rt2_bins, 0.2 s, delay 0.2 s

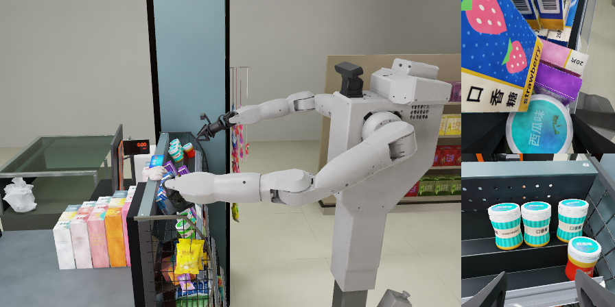R 678 -639 159, 83 -20 -51, -19 -98 8, 61. L 776 56 77, -15 -64 -76, -90 -23 37, 54. Base. Camera 761 1517 846, -11 -93 -34, -99 12 0

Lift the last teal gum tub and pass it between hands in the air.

0 119 165 128 129 117 145 81 128 127 127 128 128 128 141 128 128 128
